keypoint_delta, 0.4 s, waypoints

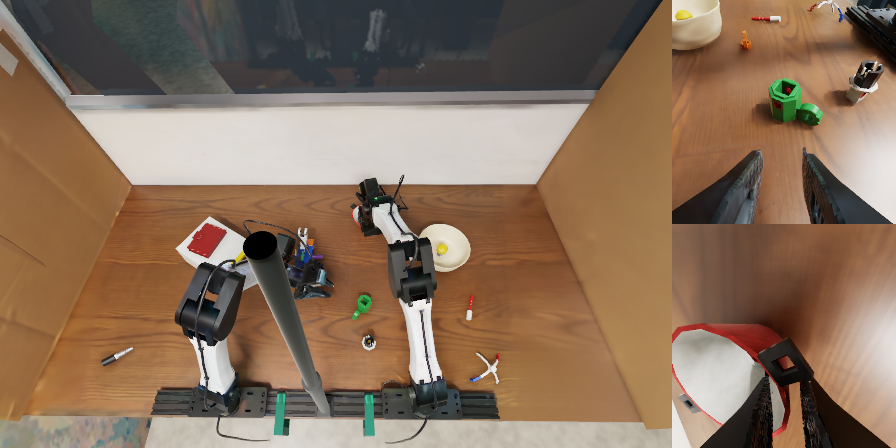R 97 971 637, -7 93 35, 18 36 -92, 21. L -35 929 383, 87 46 -17, -18 -1 -98, 25. Camera 1017, -1 83 55, 100 1 0

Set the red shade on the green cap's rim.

R500499500504508482496493521 L500500500499500496501500504
